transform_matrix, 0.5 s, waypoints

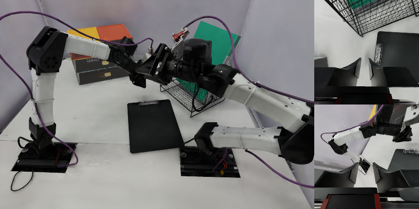R 128 -71 297, 57 81 -11, 49 -45 -74, 50. L 360 -40 88, 27 -66 -70, -95 -29 -10, 23. Camera -437 -137 637, 76 3 -65, 4 -100 0
right matrix: 0.654 0.494 0.573 0.128 -0.369 -0.454 0.811 -0.071 0.661 -0.742 -0.115 0.297; gripper: 0.050
left matrix: 0.139 -0.952 0.273 0.360 -0.697 -0.290 -0.656 -0.040 0.703 -0.099 -0.704 0.088; gripper: 0.023

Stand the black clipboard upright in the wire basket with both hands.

right matrix: 0.654 0.494 0.573 0.128 -0.368 -0.454 0.811 -0.071 0.661 -0.742 -0.115 0.297; gripper: 0.049
left matrix: 0.151 -0.976 0.157 0.330 -0.759 -0.217 -0.614 -0.037 0.633 -0.026 -0.774 0.065; gripper: 0.022
